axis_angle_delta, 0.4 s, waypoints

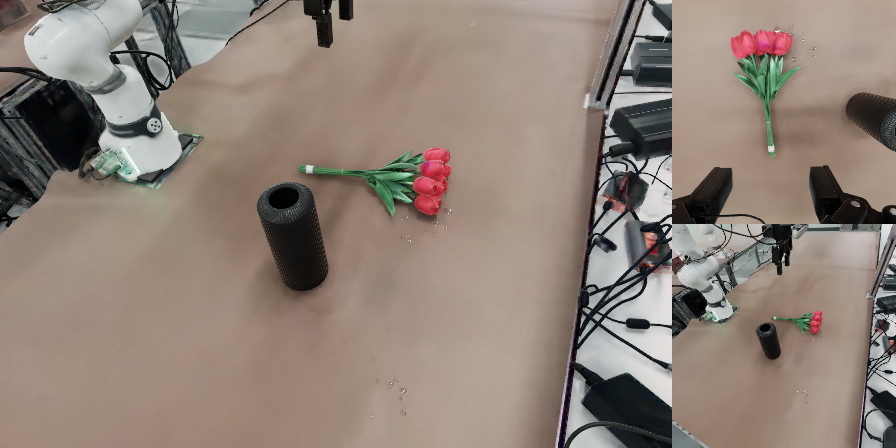R 535 46 370, -7 1 -100, 1 -100 -1, 63. Camera 871 -596 720, -35 57 -75, 90 41 -11

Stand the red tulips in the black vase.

position: 1.4 3.8 -17.1; rotation: -0.18 0.25 0.95 2.5
